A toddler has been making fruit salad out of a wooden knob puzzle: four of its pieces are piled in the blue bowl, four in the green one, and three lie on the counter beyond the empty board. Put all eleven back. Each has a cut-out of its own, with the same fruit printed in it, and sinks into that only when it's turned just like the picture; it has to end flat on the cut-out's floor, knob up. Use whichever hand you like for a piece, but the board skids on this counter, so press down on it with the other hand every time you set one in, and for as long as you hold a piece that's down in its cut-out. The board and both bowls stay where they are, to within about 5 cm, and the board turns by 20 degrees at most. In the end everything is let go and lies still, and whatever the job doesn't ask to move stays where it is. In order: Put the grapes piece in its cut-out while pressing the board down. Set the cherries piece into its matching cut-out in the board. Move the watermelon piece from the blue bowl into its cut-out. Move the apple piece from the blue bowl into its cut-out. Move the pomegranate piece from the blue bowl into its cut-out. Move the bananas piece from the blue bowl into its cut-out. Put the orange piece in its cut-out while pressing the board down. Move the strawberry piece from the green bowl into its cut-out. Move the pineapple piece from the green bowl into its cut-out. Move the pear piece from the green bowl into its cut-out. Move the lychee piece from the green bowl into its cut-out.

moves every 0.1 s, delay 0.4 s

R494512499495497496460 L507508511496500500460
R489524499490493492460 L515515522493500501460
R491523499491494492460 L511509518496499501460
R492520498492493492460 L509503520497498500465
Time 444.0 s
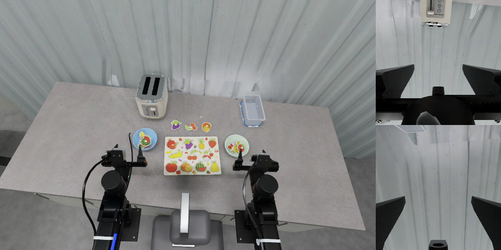C559 R573697339501514599400496502093 L447693339503511599400506502092

R492519498492491491460 L513508524492498500477
R493517499492492492466 L513508522492499501490
R492517499492490491482 L513508523491499501500
R491517499492488491500 L515513526488499501500
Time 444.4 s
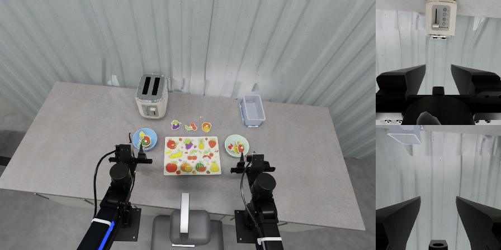C559 R570703338496524597400503495042 L452699345505522597400505504041

R492512499494490493500 L513512520489499501500
R491510499495489493500 L512513520489499501500
R491512500494487491500 L514518523486499501500
R492509500495488493500 L512516519488499501500
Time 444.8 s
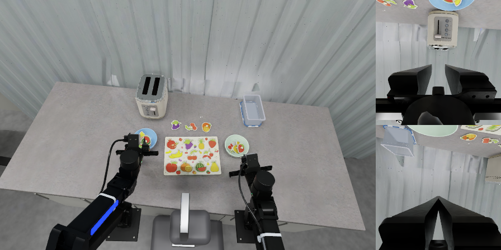C559 R568711338489536593402512483000 L458704354504537593400504503024

R491507501497487493500 L512518518487499501500
R491509501497485493500 L514520522485500502500
R492507501497487494500 L512518518487500502500
R491507502498486494500 L513519517486500501500
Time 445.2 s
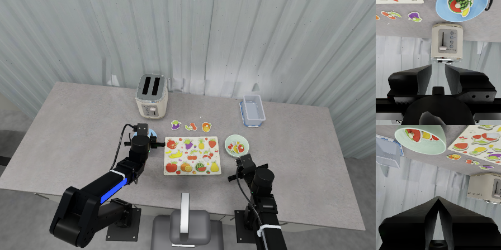C559 R565718336480547586407518468000 L464709363504551586400503503024

R491510502498485494500 L516522520484500501500
R492508502498487495500 L514519516486501501500
R492507502499486496500 L513521515485501501500
R491510502499483496500 L515524519484501502500
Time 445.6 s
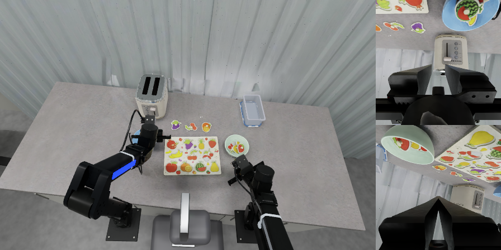C559 R562723335471555578415522452000 L468715371503564577400502502024

R491509501499485497500 L512521515486501501500
R491509502501484497500 L512523513485501502500
R490512502500483497500 L514524517484500502500
R492510501500485498500 L512522514486500501500
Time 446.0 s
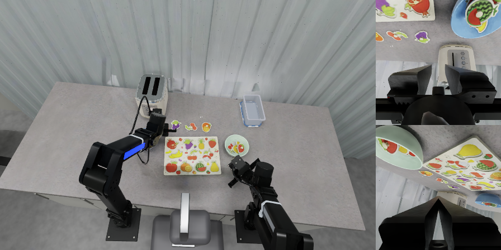C559 R559729335462561569426524438000 L474721379503577564400502502024

R491509501501484499500 L512525512484501501500
R490513500501482500500 L513527516483501502500
R491511499500485500500 L510525511485501502500
R491511499501484500500 L509527509484501502500
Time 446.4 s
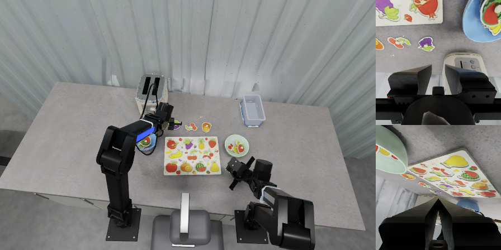C559 R557734334452565559440524424000 L479728387502586550400501503024

R490514499501482501500 L511528513483501502500
R491513497501485502500 L509526509485500501500
R492511497501486503500 L505527502486500502500
R492510498501487503500 L504524504489500502500
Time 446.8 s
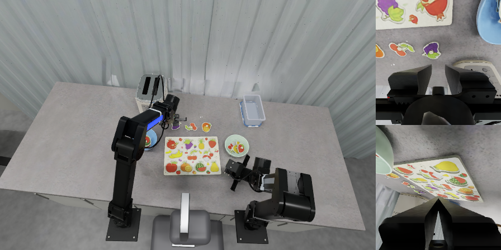C559 R554739334443566549455525414000 L485735394502594535400501504024

R492510497501488503500 L504524504491500501500
R492508495500490503500 L502522501491500501500
R493505496500493503500 L501517499493500501500
R494505496499495504500 L499515497494500502500
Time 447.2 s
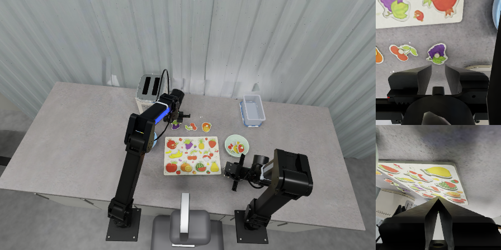C559 R552744334435566538472526408000 L489743400502598521400501505024

R494506496499495504500 L499514497495500501500
R495506497499495504500 L499514497496500501500
R495506497500495503500 L498514496496500501500
R495506496499496503500 L498514497496500501500
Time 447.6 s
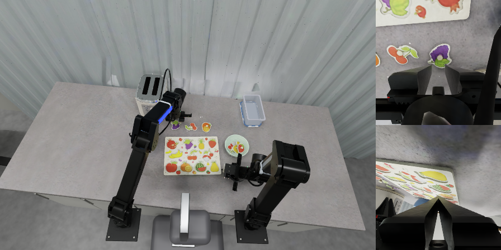C559 R550748334431565532481527406000 L491748402502599514400501505024

R494506496499496503500 L499514497496500501500
R495503496499497503500 L498513496496501501500
R496500496499498503500 L498510495497501501500
R497499497499499503500 L498507496
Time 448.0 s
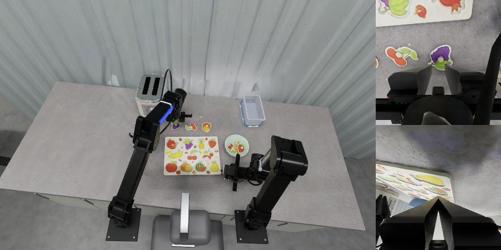C559 R549751334429564529486528405000 L492750403502599512400501505024

R497499496498500503500 L498507496
R497499496498500503500 L498506497
R497499496498500503500 L497507497
R497500496498500503500 L498506497
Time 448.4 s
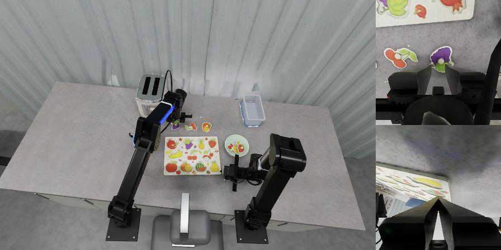C559 R549752334428564528489529405000 L492752403502599511400501505024

R498500497 L498504498
L499502498
hold
hold
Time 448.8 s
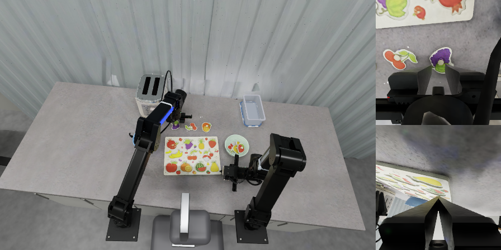C559 R548752334427562527489528405000 L491753402502599510400501505024

hold
hold
hold
hold
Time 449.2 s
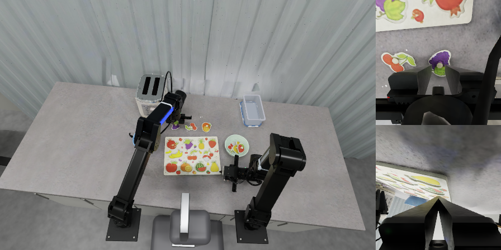C559 R548752333426562527488527405000 L491754401501600509400501506024

L500502502
L500505503
L499508503
L498510501
L498509501
L499508502
L500507501
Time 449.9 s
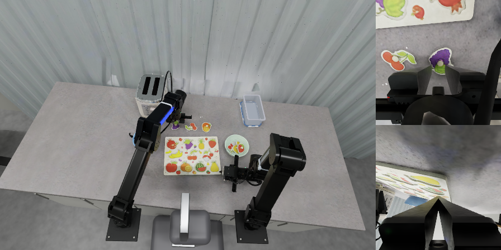C559 R548752333426562527488527404000 L491754403501600510400501506024

L500507500
L500506500
L500506500
L499506499
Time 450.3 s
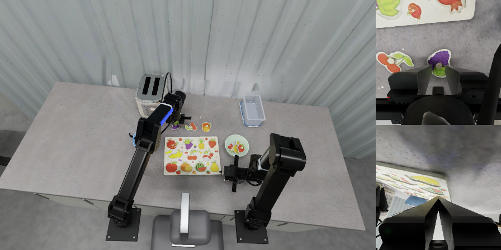C559 R548752333426562527488527404000 L491757403501600509400501506024

L499506499
L500506499
L500505500
L500504500
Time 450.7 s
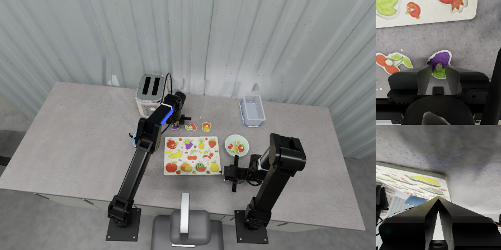C559 R548752333426562527488527404000 L491758403501600509400501506024

L500504500
L500504499
L499504498
L499504498
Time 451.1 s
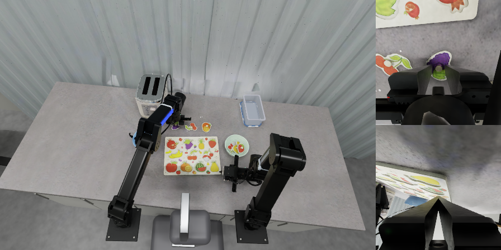C559 R548752333426562527488527404000 L491759403501600509400501506024

L500500500500500500500
hold
L500499500
L500498500
hold
R500505502 L500498500500500500476
R500510503 L500498499500500500476
R500513506 L500498499500500500488
R500513507 L500498500500500500489
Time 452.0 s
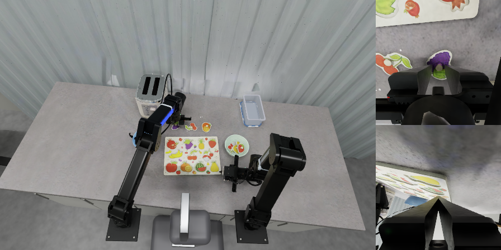C559 R548752333426562527488527404000 L491759404501599510400501506024

R501510505 L500491498500500500489
R502507502 L501484498500499500489
R504506501 L507477491501497500490
R506508500 L512471484502494500490
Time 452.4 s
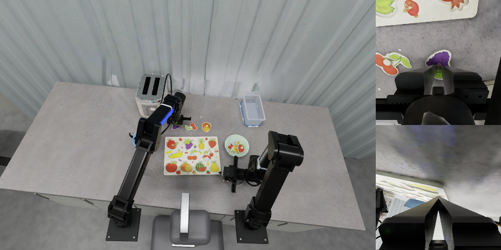C559 R548756333426562526488526404000 L490759404501599510400501505011

R507510499501500496500 L519476477503492500490
R509512499501500495500 L522483474503491499490
R509513499500500494500 L519489476503491500490
R509513499499501493500 L518493477503491500490
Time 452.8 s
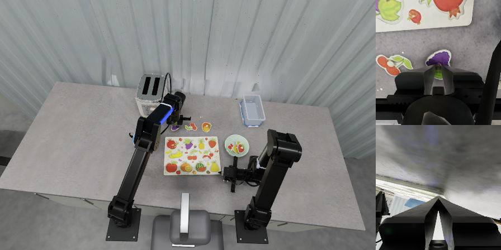C559 R548757334424559527487526404000 L491755400500600508400500503011

R509513499498501492500 L518496477504490500490
R509513499498501491500 L518498477504490500490
R509513499498501491500 L516500482504492500490
R509513499498501491500 L512501488504493500490
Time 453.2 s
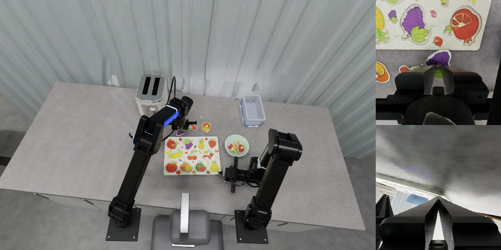C559 R548757334421555528486528405000 L498751389500600507400500495011

R509513499498501491500 L509502491504494500490
R509513499498501491500 L507500494504495500490
R509513499498501491500 L507499496503496500490
R509513499498501491500 L504496500503497500490
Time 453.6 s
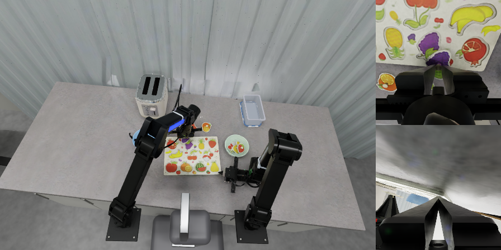C559 R548757334421554528486528405000 L504752379498600508401500486011

R509513499497501491500 L502498501503498500490
R509513499497501491500 L502500501503499501490
R509513499498501491500 L503501501503499500490
R509513499498501491500 L504502500
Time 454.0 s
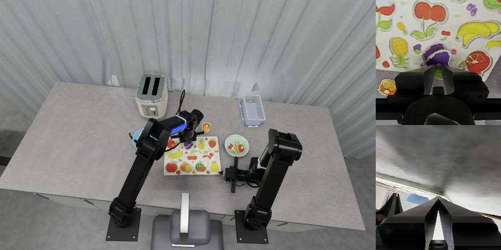C559 R548757334421554528486528405000 L507754375498600509402500481011

R509513499498501491500 L503503499
R509513499497501491500 L503500501
R509513499497501491500 L501499502
R509513499498501491500 L500498503
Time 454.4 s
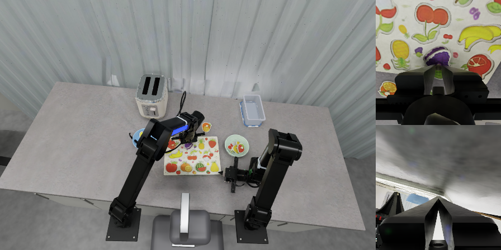C559 R548757334421554528486528405000 L508755374498600510402500480011

R509513499498501491500 L500498503
R509513499498501491500 L500498503
R509513499497501491500 L500498503
R509513499497501491500 L499498503
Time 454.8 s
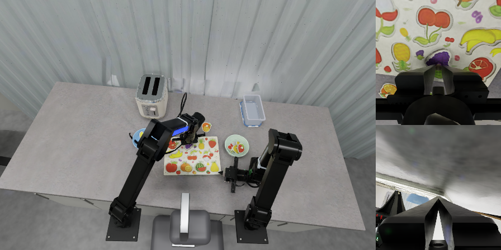C559 R548757334421554528486528405000 L509756373498599510402501480011

R509513499498501491500 L500498502
R509513499498501491500 L500498501
R509513499498501491500
R509513499497501491500
R509513499497501491500 L501500500
R509513499498501491500 L501501500500499500490
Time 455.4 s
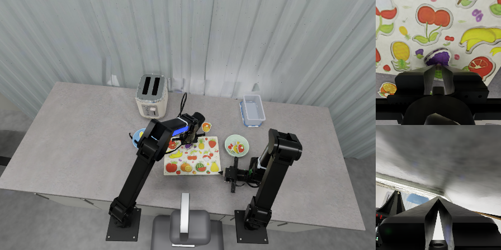C559 R548757334421554528486528405000 L508756373498599511402500480011

R509513499498501491500 L501502500
R509513499498501491500 L501502500
R509513499497501491500 L501504499
R509513499497501491500 L500505498
R509513499498501491500 L499508498
R509513499498501491500 L499510498
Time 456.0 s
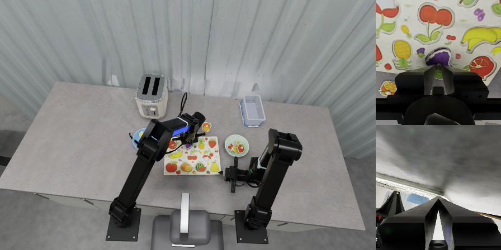C559 R548757334421554528486528405000 L509756374498599512402501479011

R509513499498501491500 L499509498
R509513499498501491500 L499506498
R509513499497501491500 L499504499
R509513499497501491500 L499504499
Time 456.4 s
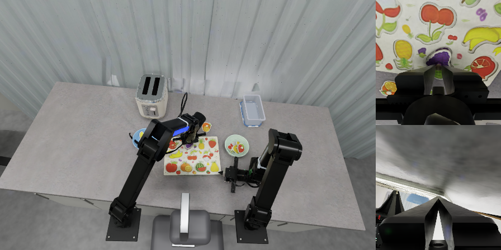C559 R548757334421554528486528405000 L509756374498599512402501479011

R509513499498501491500 L499504499
R509513499498501490500 L499503499
R509513499498501490500 L499502499
R509513499497501491500 L499502499
R509513499497501491500 L499502499
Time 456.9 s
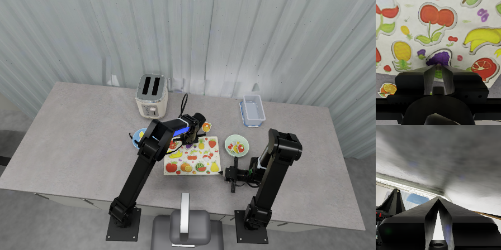C559 R548757334421554528486528405000 L509757374498599512402501479011

R509513499497501491500 L499502499
R509513499498501491500 L499502499
R509513499498501491500 L499502499
R509513499498501491500 L499502499
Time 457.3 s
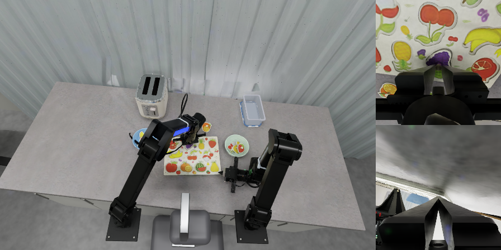C559 R548757334421554528486529405000 L509757374498599512402501479011

R509513499497501491500
R509513499497501491500 L499497499
R509513499497501491500 L499494499
R509513499498501491500 L499495499
R509513499498501491500 L499495499
R509513499498501490500 L499497499
R509513499497501491500 L499498499
R509513499497501491500 L499500499
R509513499497501491500 L499502499
R509513499498501491500 L499502499
R509513499498501491500 L499501498
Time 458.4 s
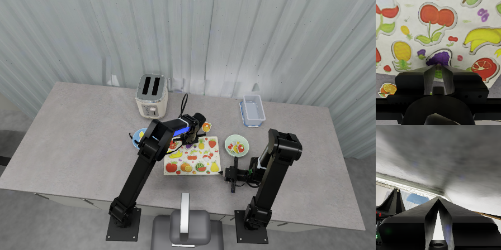C559 R548757334421554528486529405000 L509757374498599512402501479011

R509513499498501491500 L499501498
R509513499497501491500 L499501498
R509513499497501491500 L499501498
R509513499498501491500 L499501498
R509513499498501491500 L499501498
R509513499498501491500 L499501498
R509513499497501491500 L499497498
R509513499497501491500 L499494498
R509513499498501491500 L499494498
R509513499498501490500 L499495498500501501490
R509513499498501490500 L499496498
R509513499497501491500 L499497499
R509513499497501491500 L500499501
R509513499497501491500 L500501501
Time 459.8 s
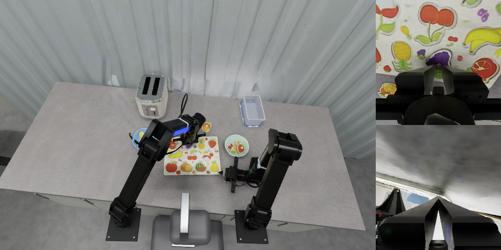C559 R548757334421554528486529405000 L509757374498599512402501479011

R509513499497501491500
R509513499497501491500
R509513499498501490500
R509513499498501490500
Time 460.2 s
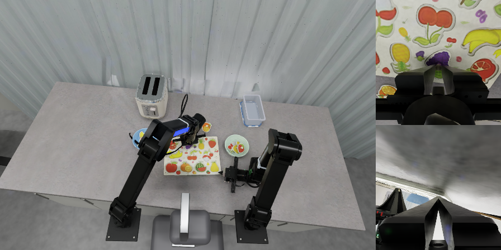C559 R548757334421554528486529405000 L509758373497599512402499479011

R509513499497501491500
R509513499497501491500
R509513499497501491500
R509513499498501491500
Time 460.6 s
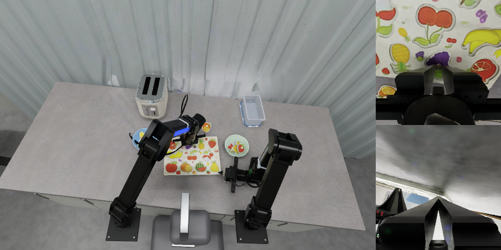C559 R548757334421554528486529405000 L509758373497599512402499479011

R509513499497501491500
R509513499497501491500 L500498500500500499519
R509513499498501491500 L500498500500500499519
R509513499498501490500 L501497499500500500516
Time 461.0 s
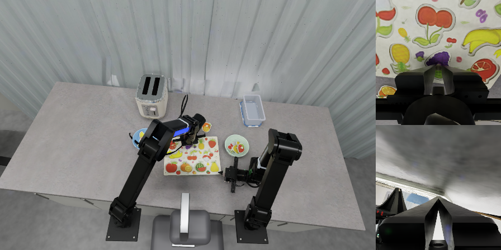C559 R548757334421554528486529405000 L509758373497599512402499480011

R509513499498501490500 L502496500
R509513498497501491500 L502490500
R509513499497501491500 L502484500
R509513499497501491500 L503478507501501499500
R509513499497501491500 L505475514503503499500
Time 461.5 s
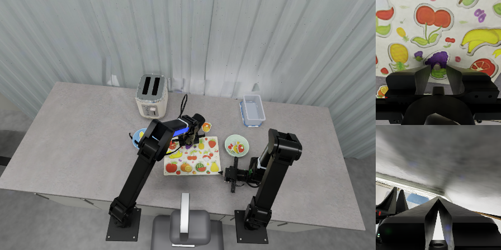C559 R548757334421554528486529405000 L508758373497599512402499480029

R509513499497501491500 L506477525506506499500
R509513499498501491500 L505480532507508500500
R509513499498501491500 L504485532508508501500
R509513499498501491500 L502493527506507502500
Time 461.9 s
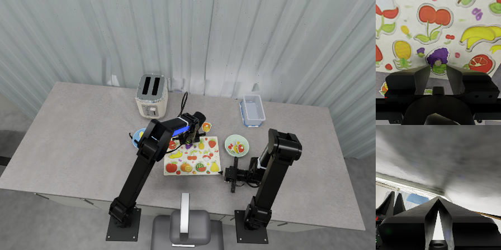C559 R548757334421554528486529405000 L509754374497599512402500481029

R509513498497501491500 L502497523505506502500
R509513498497501491500 L503497520504505501500
R509513499498501491500 L502498516504504501500
R509513499498501490500 L502498513503504501500
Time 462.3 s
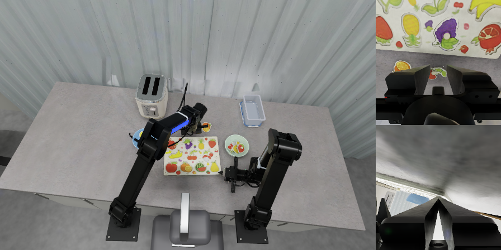C559 R548757334421554528486528405000 L511747386500598521401502489029

R509512499498501490500 L501499509502502501500
R509513498497501491500 L501500508502502501500
R509513499497501491500 L501501507
R509513499497501491500 L501502508502501500500
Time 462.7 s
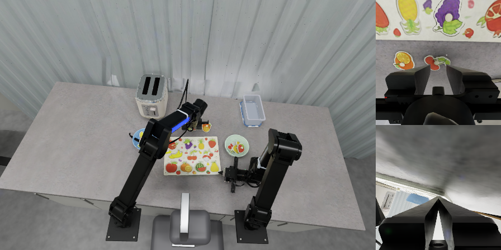C559 R548757334421554528486529405000 L512746392500597526400501495029

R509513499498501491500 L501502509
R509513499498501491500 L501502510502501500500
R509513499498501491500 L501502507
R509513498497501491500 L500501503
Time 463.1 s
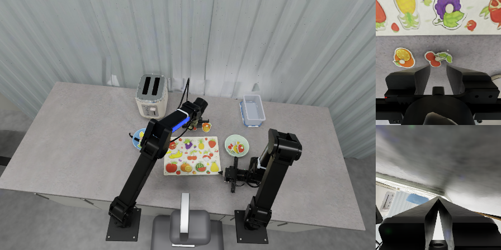C559 R548757334421554528486529405000 L513746395500596528400500498029

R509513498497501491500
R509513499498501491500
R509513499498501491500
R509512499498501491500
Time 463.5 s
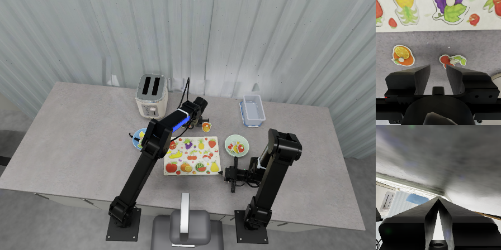C559 R548757334421554528486529405000 L513747397500596529400500499029

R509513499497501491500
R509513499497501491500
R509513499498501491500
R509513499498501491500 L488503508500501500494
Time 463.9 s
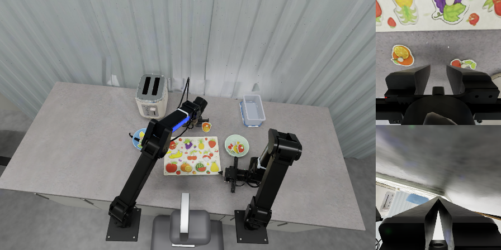C559 R548757334421554528486529405000 L513747398500596529400500499029

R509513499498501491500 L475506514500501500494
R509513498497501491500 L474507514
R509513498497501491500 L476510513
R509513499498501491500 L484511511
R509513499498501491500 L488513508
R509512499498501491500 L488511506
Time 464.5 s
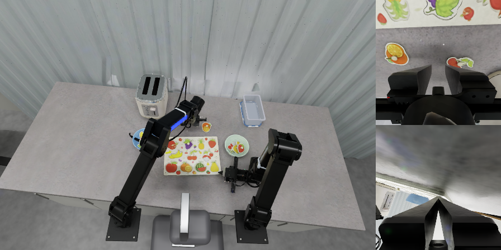C559 R548757334421554528486529405000 L508749401499595530400500499024

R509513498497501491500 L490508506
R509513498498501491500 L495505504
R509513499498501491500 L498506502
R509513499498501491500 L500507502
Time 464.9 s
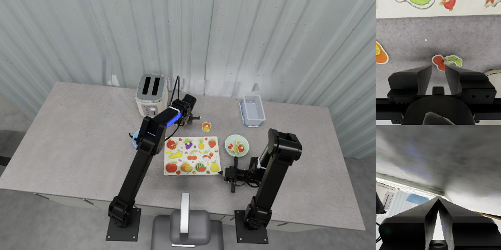C559 R548757334421554528486529405000 L500752405499595530400499499024

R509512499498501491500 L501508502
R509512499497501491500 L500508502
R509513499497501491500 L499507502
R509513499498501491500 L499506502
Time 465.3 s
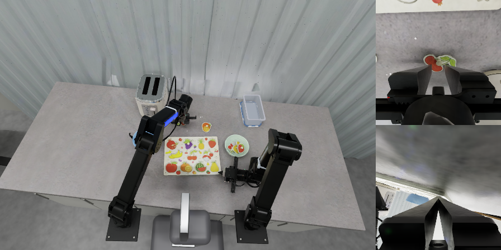C559 R548757334421554528486529405000 L497755406499595530400499499024

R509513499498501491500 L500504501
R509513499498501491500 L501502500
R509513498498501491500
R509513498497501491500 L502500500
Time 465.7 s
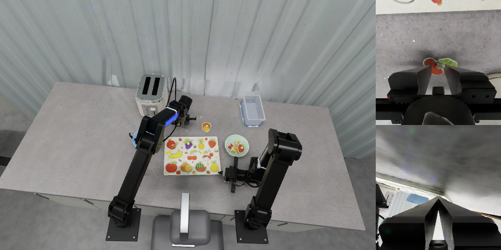C559 R548757334421554528486528405000 L497758407499595530400499500024

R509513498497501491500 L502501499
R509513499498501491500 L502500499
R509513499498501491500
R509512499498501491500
